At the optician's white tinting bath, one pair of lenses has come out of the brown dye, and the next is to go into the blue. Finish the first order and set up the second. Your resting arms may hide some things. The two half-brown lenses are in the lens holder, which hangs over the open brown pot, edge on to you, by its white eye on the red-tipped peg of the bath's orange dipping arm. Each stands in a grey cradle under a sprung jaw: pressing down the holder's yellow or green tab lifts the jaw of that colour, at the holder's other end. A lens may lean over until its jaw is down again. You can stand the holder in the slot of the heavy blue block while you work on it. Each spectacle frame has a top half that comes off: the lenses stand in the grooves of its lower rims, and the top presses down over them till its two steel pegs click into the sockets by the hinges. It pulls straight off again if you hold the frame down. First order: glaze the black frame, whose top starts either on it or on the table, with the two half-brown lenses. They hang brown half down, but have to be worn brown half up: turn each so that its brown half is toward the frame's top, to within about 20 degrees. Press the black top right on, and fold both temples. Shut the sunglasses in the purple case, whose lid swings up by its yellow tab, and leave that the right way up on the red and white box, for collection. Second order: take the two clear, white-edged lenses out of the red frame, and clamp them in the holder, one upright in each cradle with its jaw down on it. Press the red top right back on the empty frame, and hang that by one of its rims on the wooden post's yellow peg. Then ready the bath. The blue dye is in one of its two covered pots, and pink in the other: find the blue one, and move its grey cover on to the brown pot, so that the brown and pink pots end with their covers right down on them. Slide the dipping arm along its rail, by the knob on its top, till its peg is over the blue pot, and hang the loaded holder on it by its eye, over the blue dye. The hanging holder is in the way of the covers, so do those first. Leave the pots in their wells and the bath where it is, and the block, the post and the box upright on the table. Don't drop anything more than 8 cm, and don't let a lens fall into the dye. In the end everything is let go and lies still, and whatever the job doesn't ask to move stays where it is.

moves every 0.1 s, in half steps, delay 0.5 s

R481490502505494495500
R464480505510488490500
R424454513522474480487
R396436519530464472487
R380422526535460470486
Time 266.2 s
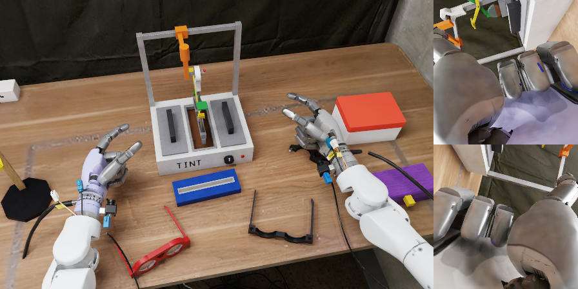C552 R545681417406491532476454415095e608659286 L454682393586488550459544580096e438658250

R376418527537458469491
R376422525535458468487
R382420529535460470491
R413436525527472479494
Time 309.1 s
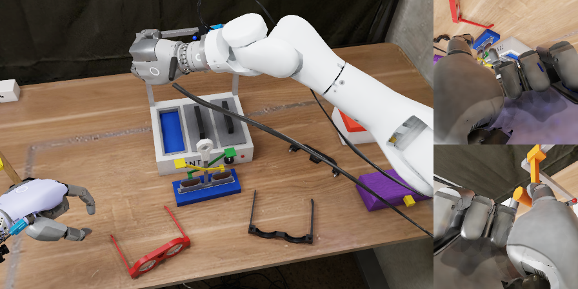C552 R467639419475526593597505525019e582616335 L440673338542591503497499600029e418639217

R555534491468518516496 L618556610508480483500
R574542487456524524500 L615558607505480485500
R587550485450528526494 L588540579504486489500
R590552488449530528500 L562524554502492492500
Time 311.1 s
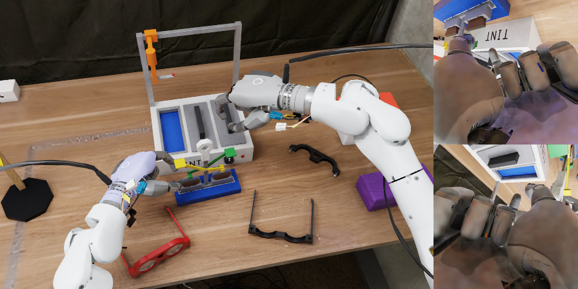C552 R508668394465593512552530420013e599655301 L478697378554581523466496594028e442662239

R504510491489506506500
R503504495e509500494
Re511498498
R503504496
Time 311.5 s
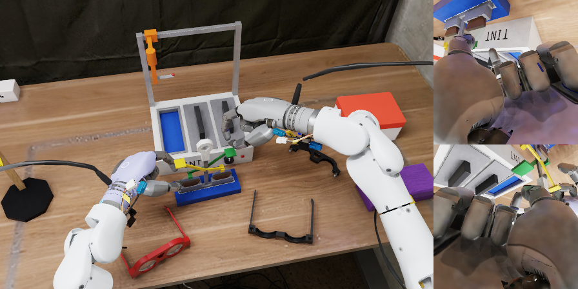C552 R508677388449585489532507405003e594661290 L478697378554581523466496594028e442662239

R501502496
R501502496
hold
hold
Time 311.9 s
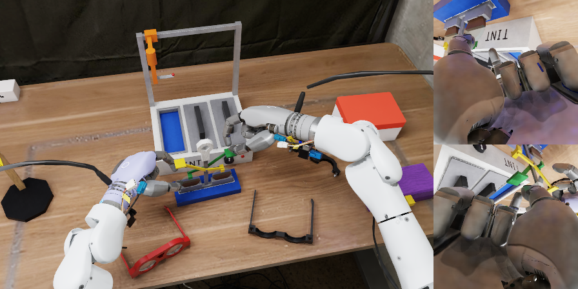C552 R509679387444582485527500404003e593663287 L478697378554581523466496594028e442662239

hold
hold
L504506501
L510512502
L519524506
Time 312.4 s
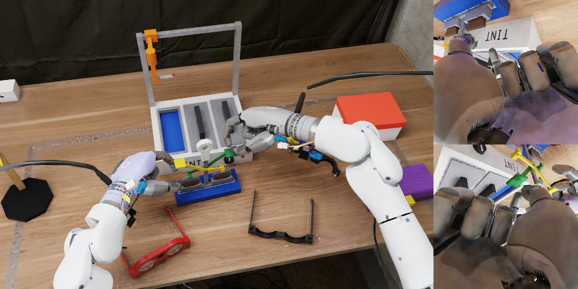C552 R509679386445582484528500404003e594663287 L478697378554581523466496594028e442662239

L527534510
L525530507
L520520504
L511506504500502500473
L506500501500502500473
hold
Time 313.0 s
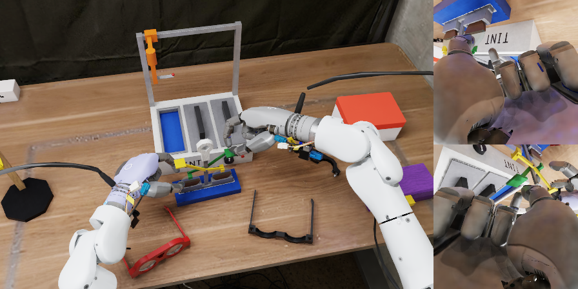C552 R509679386445582484528500404003e594663287 L479700379554581523466496594028e443662240

hold
hold
hold
hold
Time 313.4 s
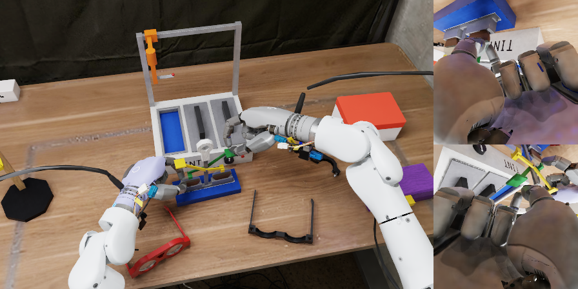C552 R509679386445582484528500404003e594663287 L482704380554581523466496594003e445663242

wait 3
R502516500
R502532502498502500500
R514544503
R522544504
R524548505
R522550504
R514532503 L500496500
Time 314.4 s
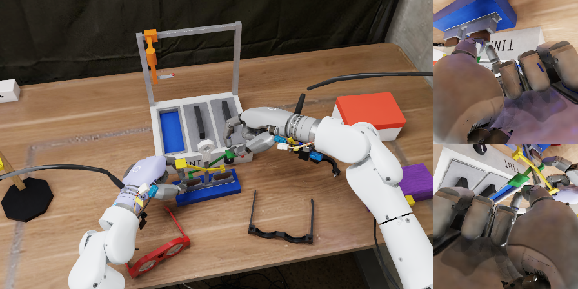C552 R509682387444582484527500404003e594663287 L482704380554581523467496594002e445663242

R508516502 L498492500
R502504500 L490488498
L480488496
L471488494
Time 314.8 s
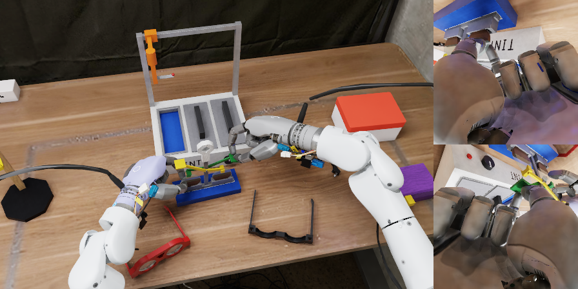C552 R512689387444582484527500404003e595662287 L482703380554581523467496594002e445663242

L467490493
L463490490
L459490490
R496484499 L469486481500500490500
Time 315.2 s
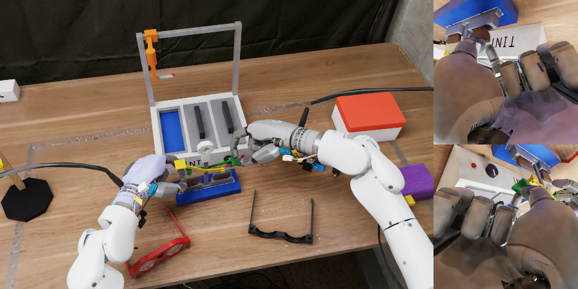C552 R513692388445582484527500404003e596662287 L482701380554581523467496594002e444662241

R488466498 L481480474502500480500
R478454496 L480468449502500460500
R471454494 L474454427504500442500
R478440496 L482454421503498435500
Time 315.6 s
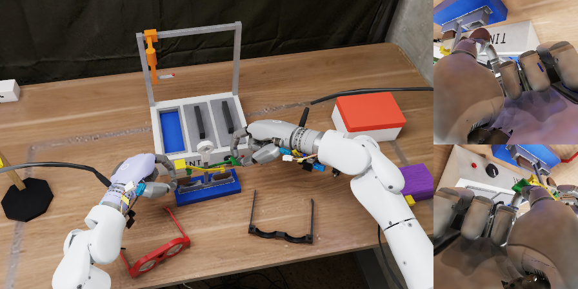C552 R513692388444582484527500404003e596662286 L475699378554581523467496594002e441661239

R487426495 L502452423502500433500
R494442491498502512500 L547450430502500431500
R500466482496506522500e508508471 L576448438504500431500
R508490453486512540507e508522424 L614448442504502431500e577516455
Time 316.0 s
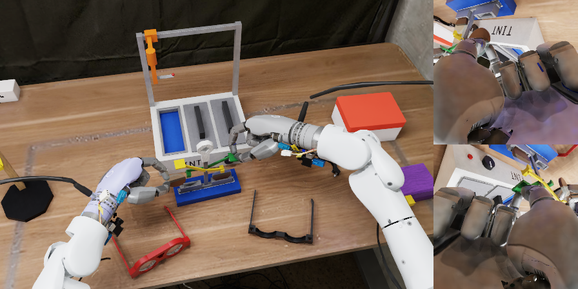C552 R511686387445582484526499404003e595663286 L473691371572566524468501595002e441661234

R515494429480516555507 L635446448504502433500
R519498416477518561507 L612462460502504449500
R520498414475520562505 L577474473501504465500
R519496416474520564508 L533490490501500484500
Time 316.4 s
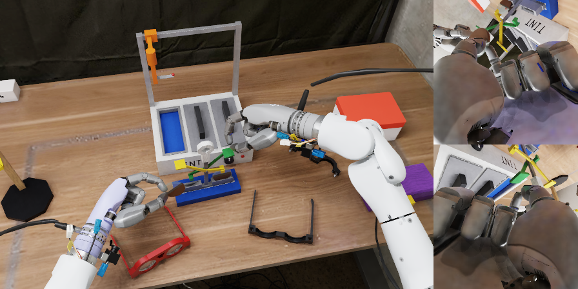C552 R509675385441579483526499403003e593663284 L477679357594524525471513595002e447663223

R518498414476520565506 L515500497
R517500416477518561508 L502504500
R513500417475518560506
R509502438480514545505
